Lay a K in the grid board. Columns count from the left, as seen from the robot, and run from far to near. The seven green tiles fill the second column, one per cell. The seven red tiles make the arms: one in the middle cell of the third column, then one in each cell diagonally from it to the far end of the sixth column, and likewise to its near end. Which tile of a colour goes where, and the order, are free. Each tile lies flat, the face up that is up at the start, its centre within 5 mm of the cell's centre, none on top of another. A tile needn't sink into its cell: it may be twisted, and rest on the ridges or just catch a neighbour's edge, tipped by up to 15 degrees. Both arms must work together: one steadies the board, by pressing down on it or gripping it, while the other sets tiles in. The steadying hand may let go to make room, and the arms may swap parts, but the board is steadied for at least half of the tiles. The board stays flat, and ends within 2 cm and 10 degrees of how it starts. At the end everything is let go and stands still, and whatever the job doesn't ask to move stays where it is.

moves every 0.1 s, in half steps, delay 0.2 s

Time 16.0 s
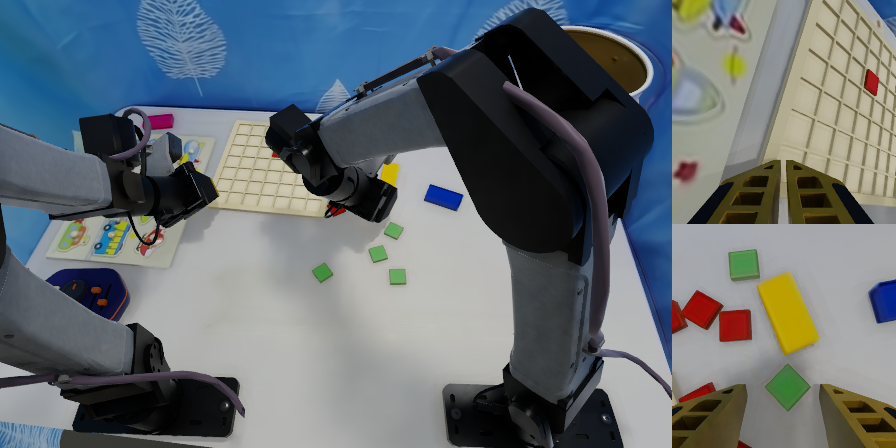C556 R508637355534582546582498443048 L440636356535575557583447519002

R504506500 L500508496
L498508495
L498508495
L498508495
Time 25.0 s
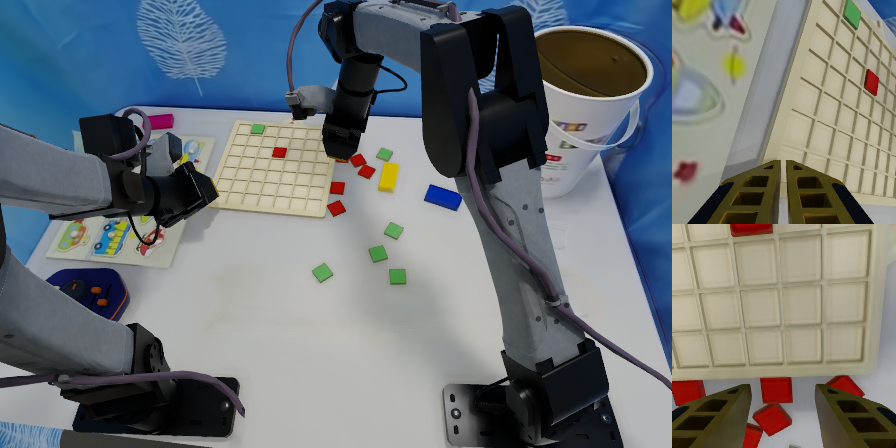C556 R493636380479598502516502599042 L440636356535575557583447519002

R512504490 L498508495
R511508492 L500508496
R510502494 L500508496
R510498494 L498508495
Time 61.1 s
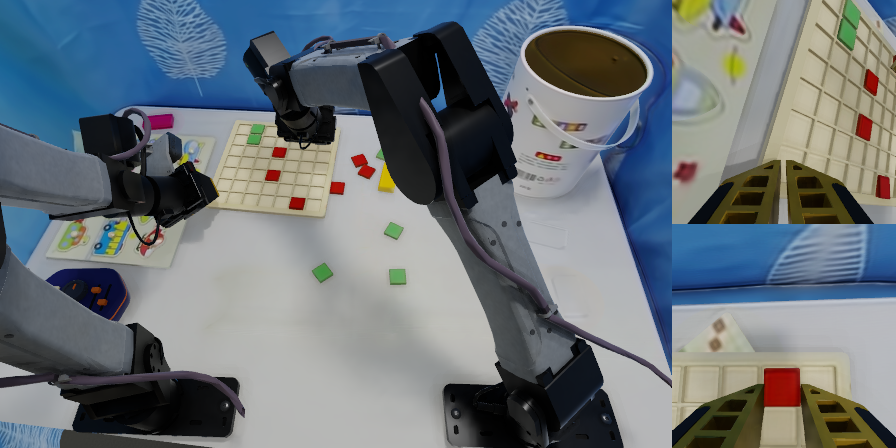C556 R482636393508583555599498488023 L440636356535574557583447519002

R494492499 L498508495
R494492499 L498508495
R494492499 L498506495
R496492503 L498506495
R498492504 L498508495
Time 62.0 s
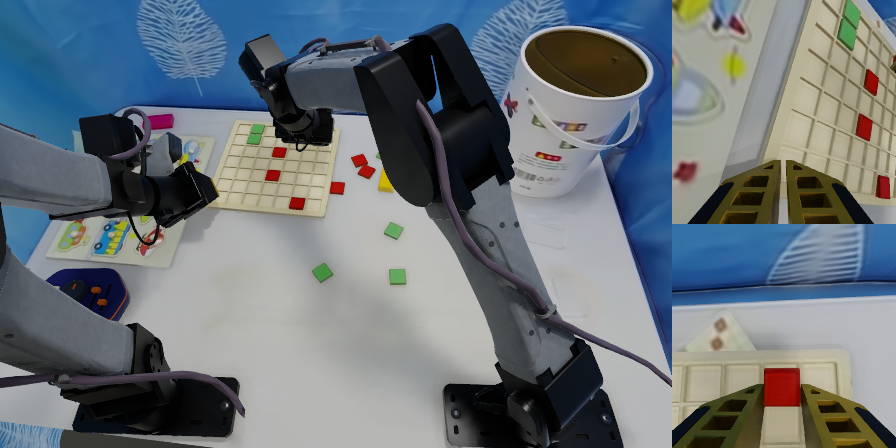C556 R482636392510582556599497486023 L440636356535574557583447519002

R498494504 L498506495
R498496504 L498508495
L498508495
L498506495
L498508495
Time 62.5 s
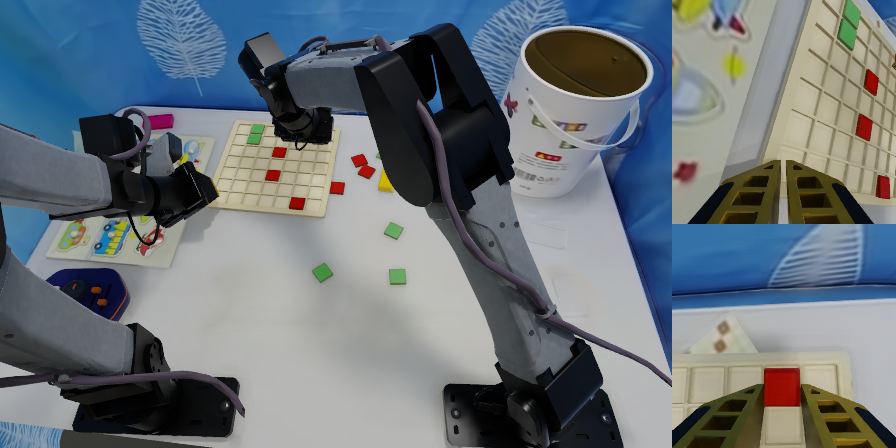C556 R481635393510582557599498486023 L440636356535574557583447519002

L498508495
R500500500500500500514 L498506495
R500500500500500500513 L498506495
R499468502504500504508 L500506496
R498438504510500507500 L500506496
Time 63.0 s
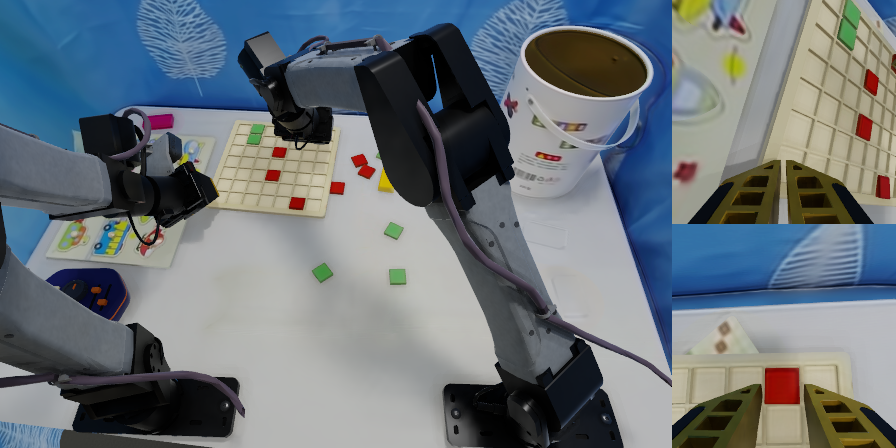C556 R481635393510582557599498486035 L440636356535574557583447519002

R494410508514500512500 L498506495
R491382513519500516500 L498506495
R513396496511486514500 L498508495
R536424478499470511500 L498506495
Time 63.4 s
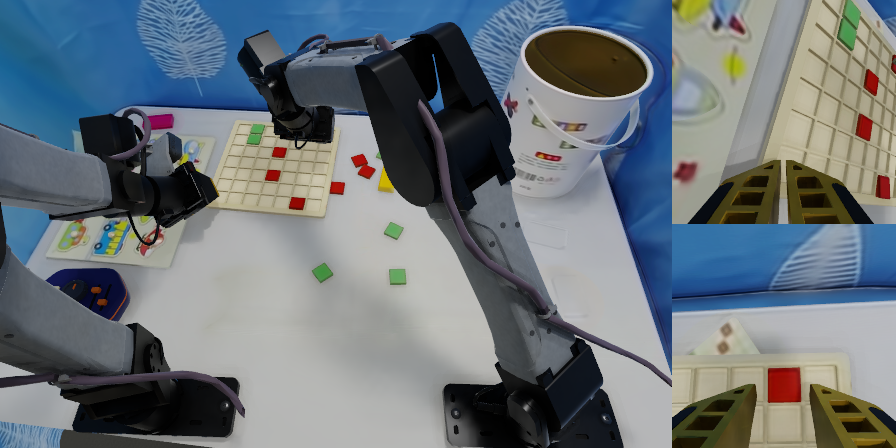C556 R481632393509581558599499486035 L440636356535574557583447519002

R556466456487458503500 L498506495
R570500450479452496500 L498508495
R569512443476448495500 L498508495
R562504439478444495500 L498506495
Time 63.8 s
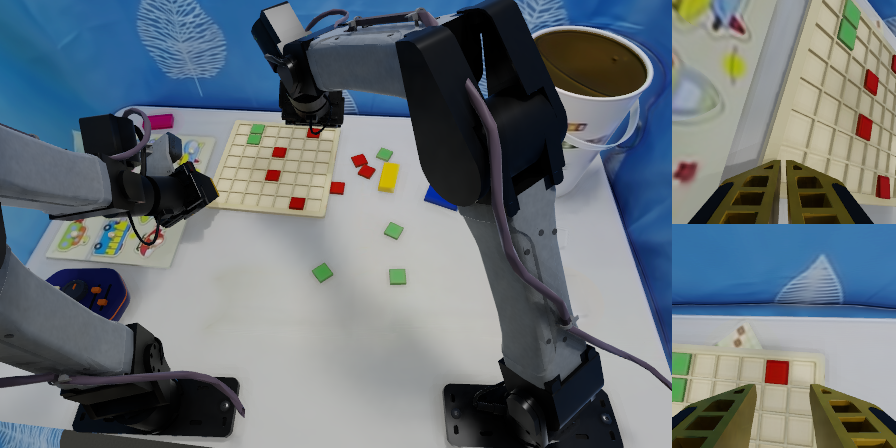C556 R488625390498582557600502500035 L440636356535574557583447519002

R547492447483450498500 L498506495
R536490455487456498500 L496508494
R527500460489460499500 L496508494
R526512462488464496500 L498508495
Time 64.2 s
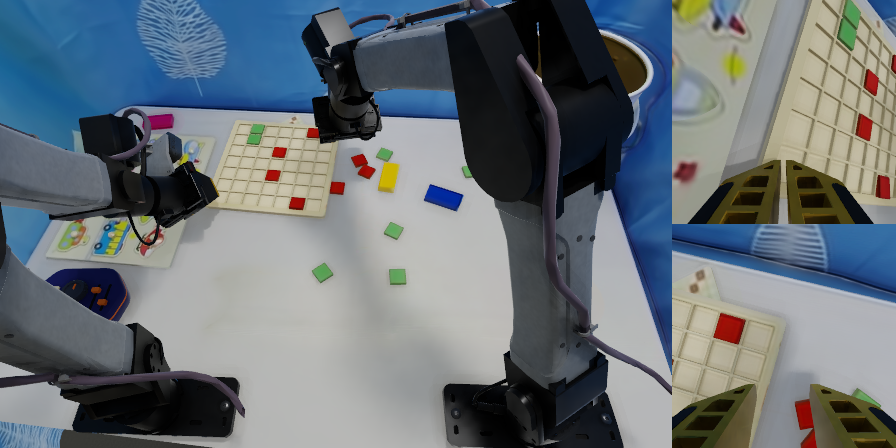C556 R497629384490588546598500521035 L440636356535574557583447519002

R523514467490470497500 L498508495
R518512473492474498500 L498508495
R514510476492478498500 L498506495
R513512479493482501500 L498506495
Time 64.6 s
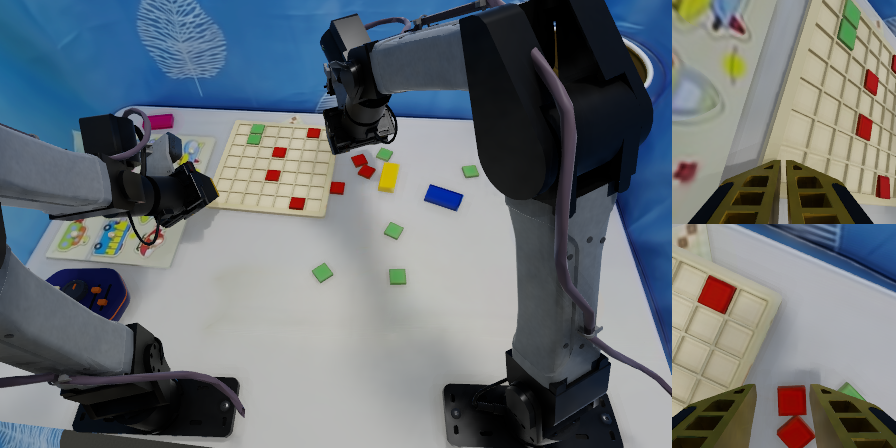C556 R500632380488591540594498534035 L440636356535574557583447519002

R511516479493486501500 L498508495
R511520479493490501500 L498508495
R510524480493492501500 L498506495
R508526484495494502500 L498508495
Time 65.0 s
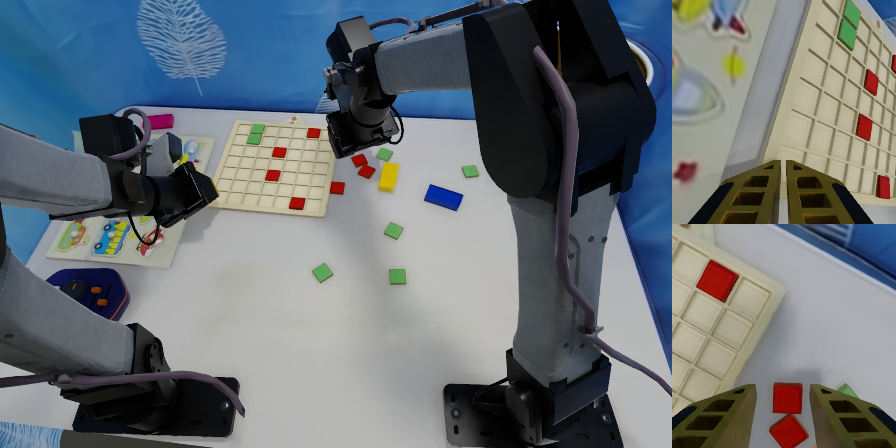C556 R500633380486591538592497540035 L440636356535574557583447519002

R508524484495496502500 L498506495
R510524480492496503500 L498508495
R510522480490498502500 L498506495
R509522482492498503500 L498506495
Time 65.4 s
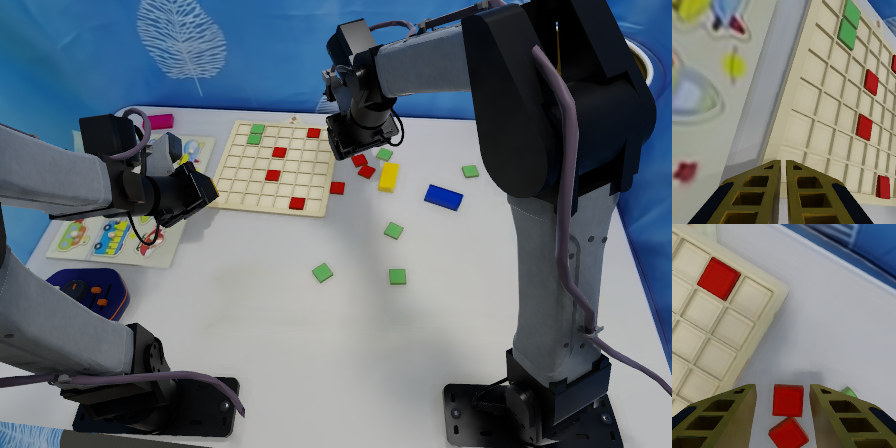C556 R500634380486591539591497541035 L440636356535574557583447519002

R511520483493498501500 L498508495
R511520483493498501500 L498508495
R509520487495498502500 L498506495
R504518493 L498506495
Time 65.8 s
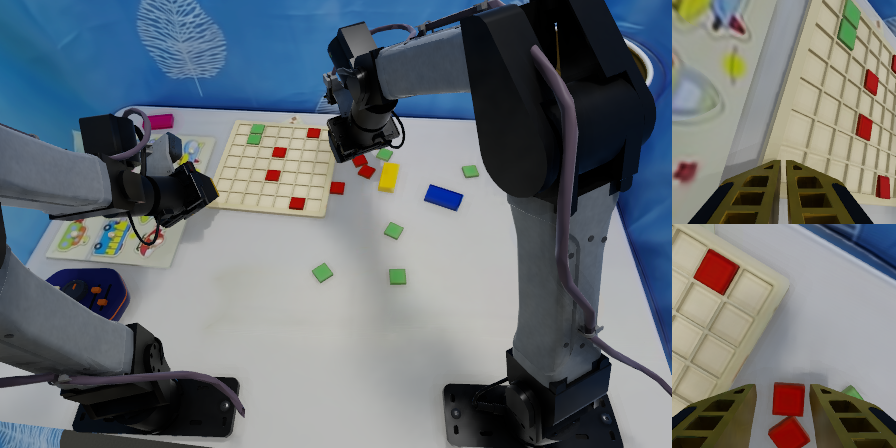C556 R501636379486592537591498541035 L440636356535574557583447519002

R500518496 L500508496
R500514496 L500506496
R501512494 L498508495
R502508496 L498508495
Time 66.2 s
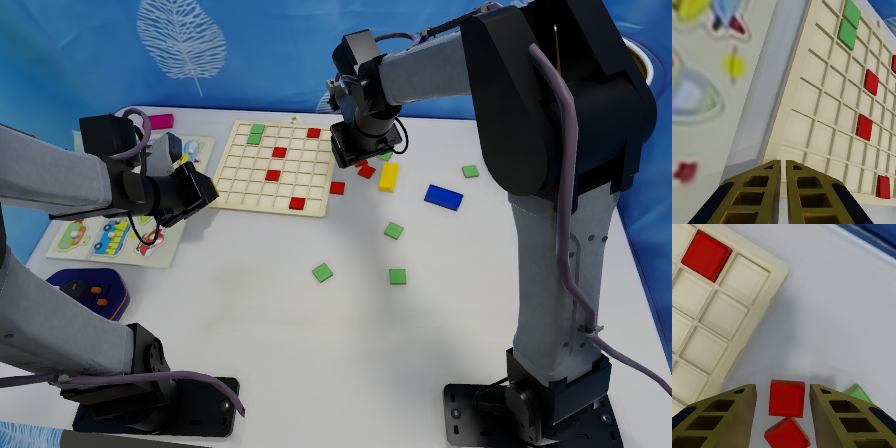C556 R501638378484592536591499542035 L440636356535574557583447519002

R501504498 L498506495
R501504498 L498506495
R501504498 L498506495
R501504498 L498506495
L498508495
L498508495
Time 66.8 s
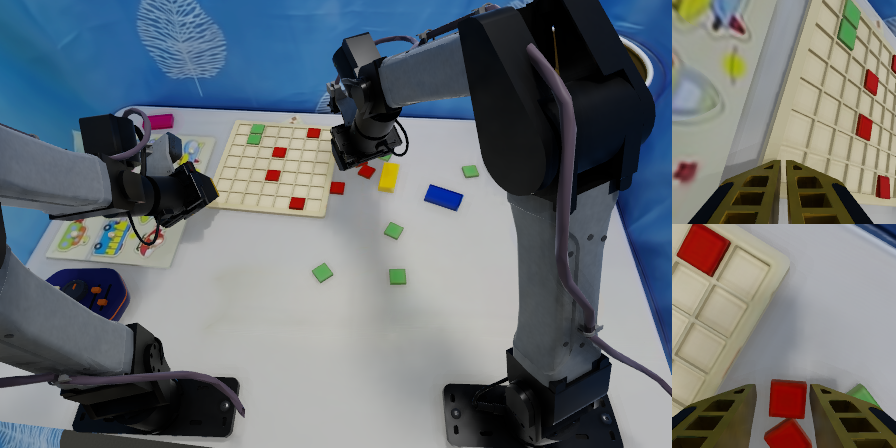C556 R501639378484592536591499542035 L440636356535574557583447519002

L498506495
L498508495
R500500500500500500481 L496506494
R500500500500500500481 L496508494
R499474502505500503491 L498506495
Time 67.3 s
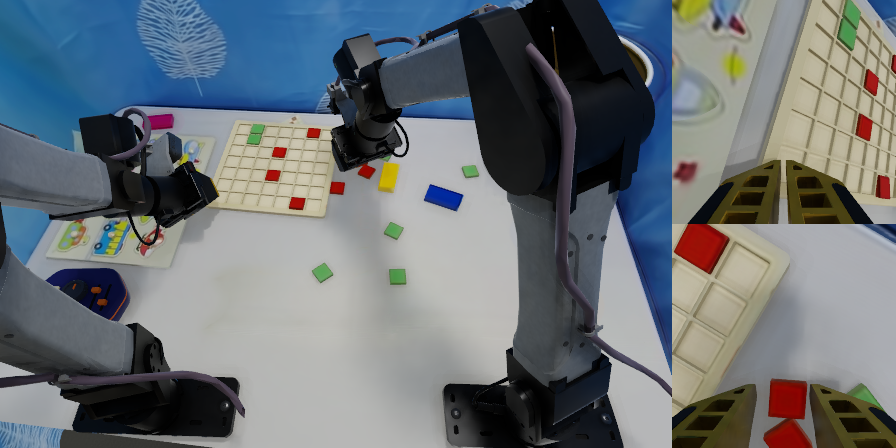C556 R501639378484592536591499542026 L440636356535574557583447519002

R498448504511500505494 L498506495
R495424511516500508494 L498508495
R490400520522500509494 L498506495
R463414528519514507504 L498506495
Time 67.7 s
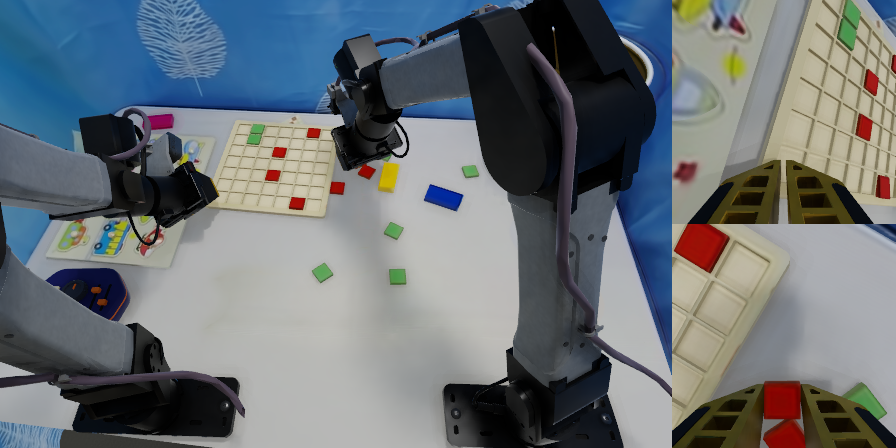C556 R501638377484592537591499542022 L440636356535574557583447519002

R441436533512530504500 L498508495
R423458537505544503500 L498506495
R410480535502550501500 L498506495
R419496531498556499500 L498508495
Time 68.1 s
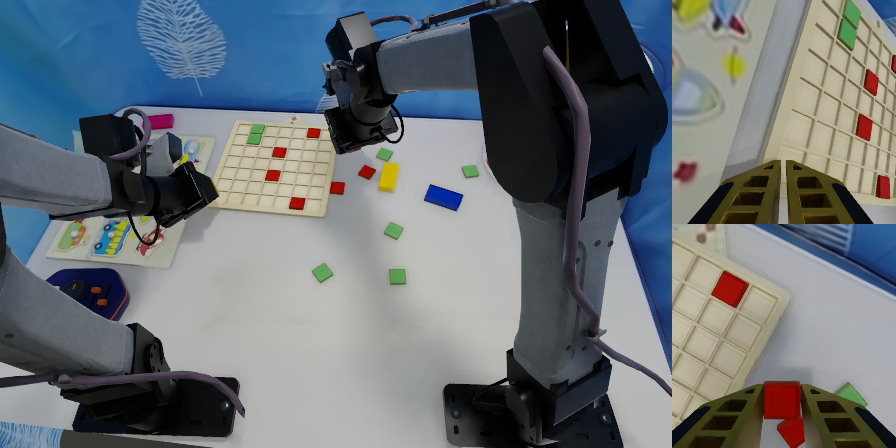C556 R495629381485590542594500535022 L440636356535574557583447519002

R427494535501558498500 L498508495
R448480532506546501500 L498508495
R459476528510538503500 L498508495
R465474525510534503500 L498506495
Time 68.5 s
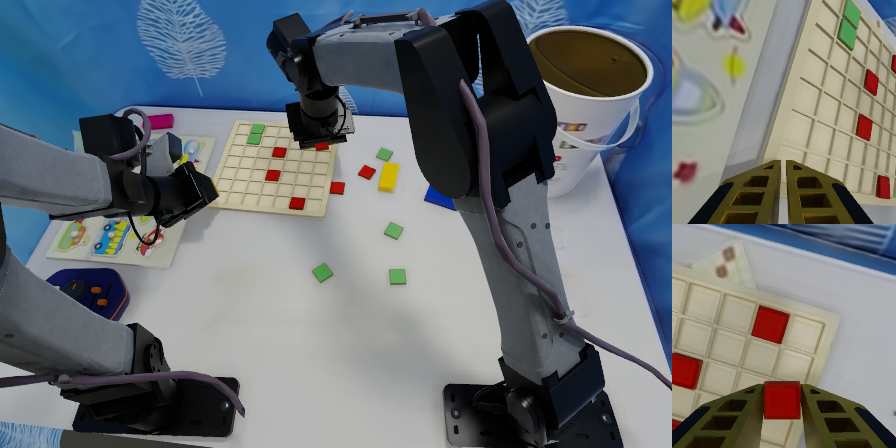C556 R483634384497593537599498513023 L440636356535574557583447519002

R461480525508532502500 L498508495
R455488518506530501500 L498506495
R464488513507522499500 L498508495
R470486512509518500500 L498508495
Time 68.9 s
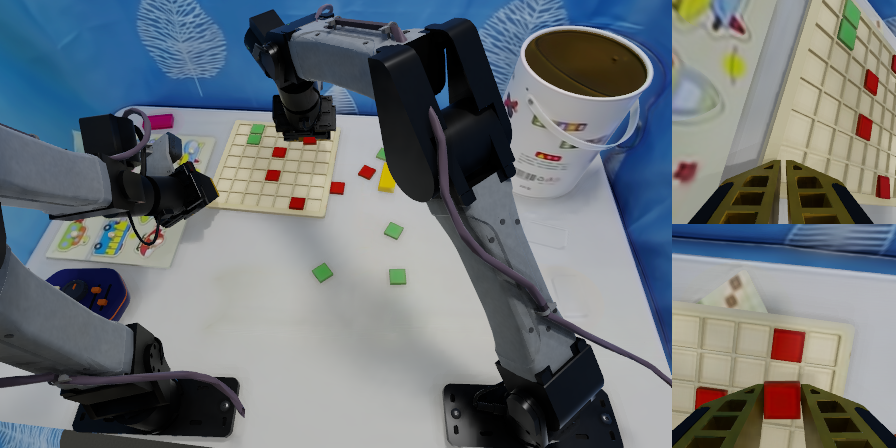C556 R479634387503593536600498499023 L440636356535574557583447519002

R473482513509518500500 L498506495
R474482512509516500500 L498508495
R475488510509514500500 L498508495
R482494504509510500500 L498508495
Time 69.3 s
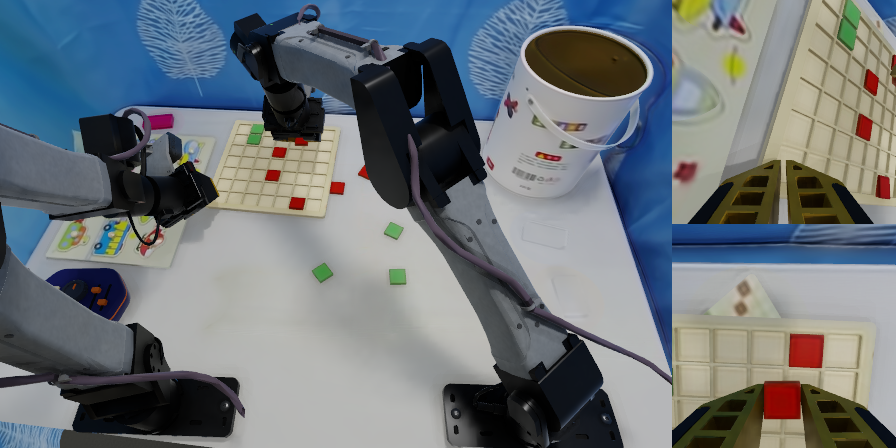C556 R476635388505593535600498491023 L440636356535574557583447519002

R485494504509508500500 L498508495
R489496504507506499500 L498508495
R491502500506504496500 L498508495
R491502500506502496500 L498506495
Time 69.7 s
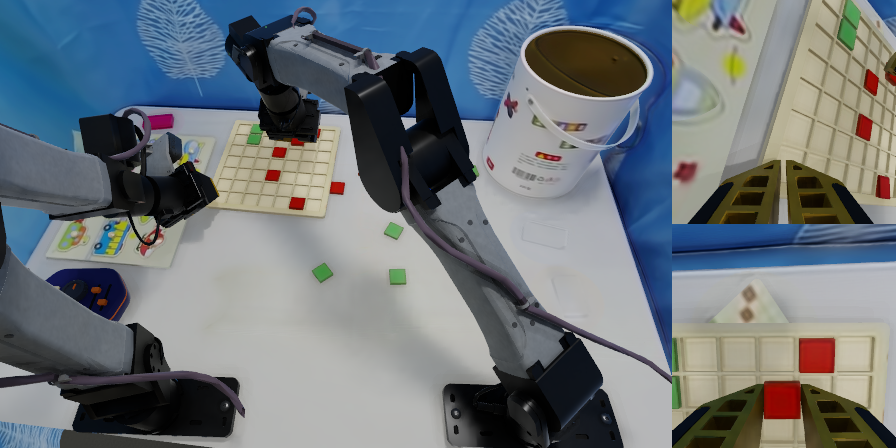C556 R475636388506593536599499488023 L440636356535574557583447519002

R491498500506502496500 L498506495
R493498496506502496500 L498508495
R493498496504502496500 L498506495
R496496496504502496500 L498508495
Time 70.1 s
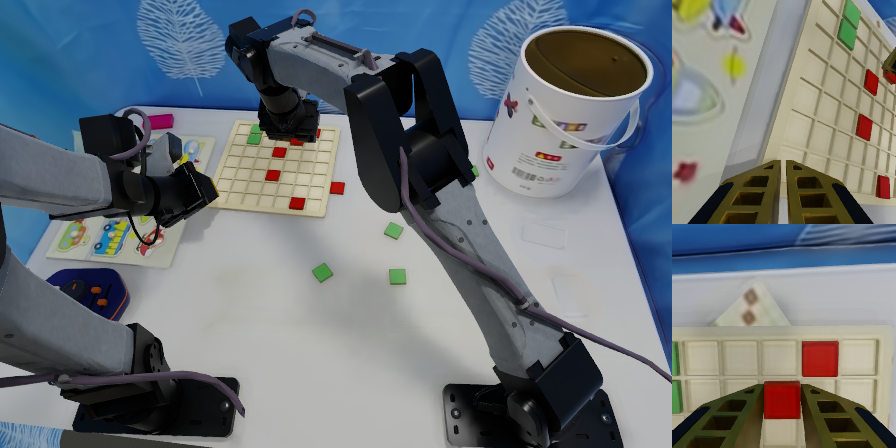C556 R474637389505593537599500488023 L440636356535574557583447519002

R496494496504502496500 L500508496
R496494496 L498508495
R497494496 L498506495
R500496500 L498508495
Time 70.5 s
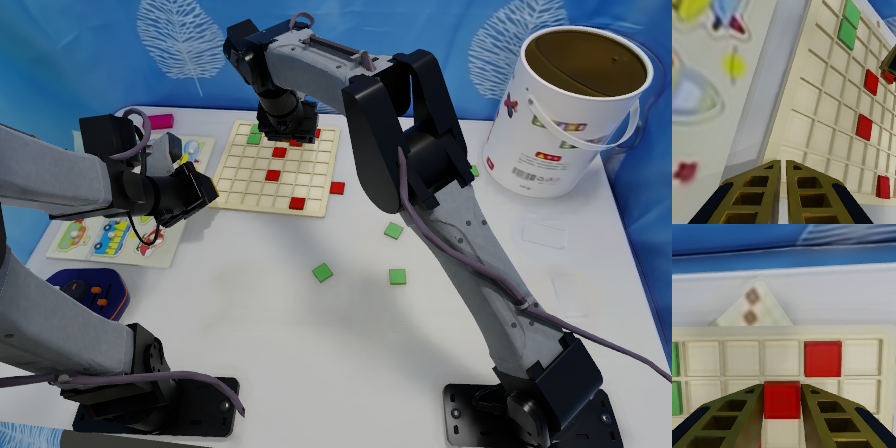C556 R474637389506592538599498488023 L440636356535574557583447519002

R502496501 L498508495
L498506495
L498506495
L498508495
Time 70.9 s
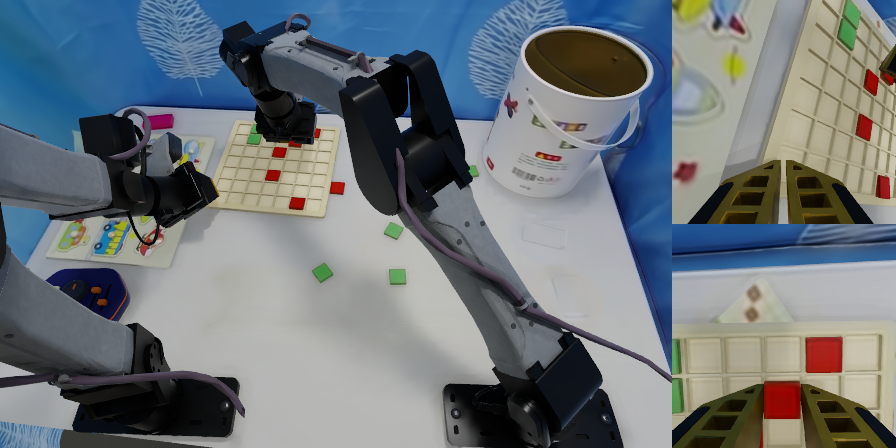C556 R474637388507592538599497487023 L440636356535574557583447519002

L498506495
L498506495
L498508495
L498506495
L498506495
L498508495
L498506495
L498506495
L498508495
L498508495
L498506495
L498508495
R499496502500500500526 L498506495
R499496502500500500526 L498508495
R496466504506500505515 L498508495
R496442504510500507500 L498506495
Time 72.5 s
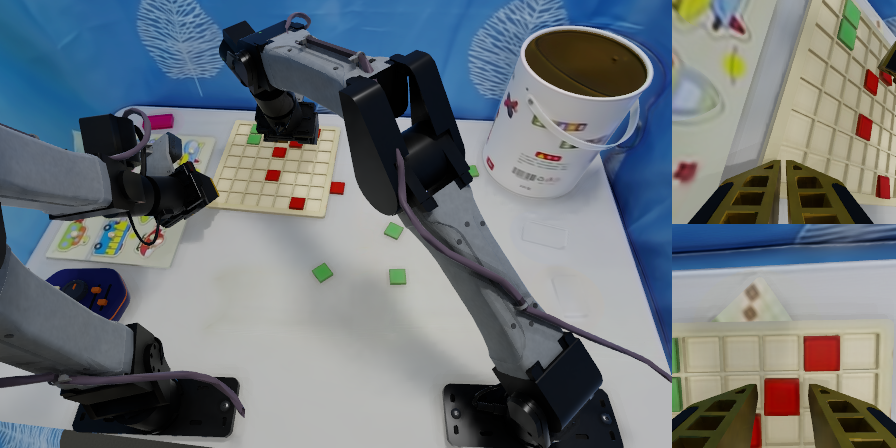C556 R474636389507592538599498487048 L440636356535574557583447519002

R494416508514500512500 L498506495
R492390512519500516500 L498508495
R520408505516492513500 L498508495
R550442494510486507500 L498506495
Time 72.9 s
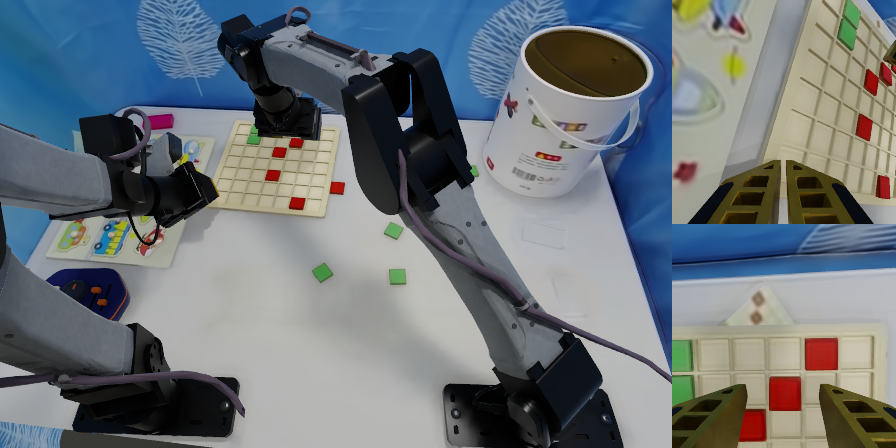C556 R473630389505591541599501487048 L440636356535574557583447519002

R576482478498478499500 L498506495
R593504480494476495500 L498508495
R593508480492474494500 L498508495
R588502477493470496500 L498508495
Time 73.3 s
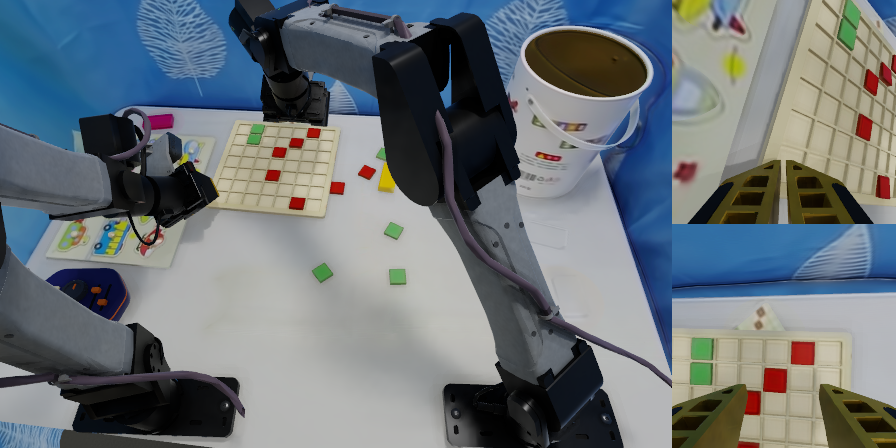C556 R481625388499589545600504493048 L440636356535574557583447519002

R581492476496468498500 L496506494
R581486476496468498500 L496508494
R581488476496468498500 L498508495
R580492475498468499500 L498508495
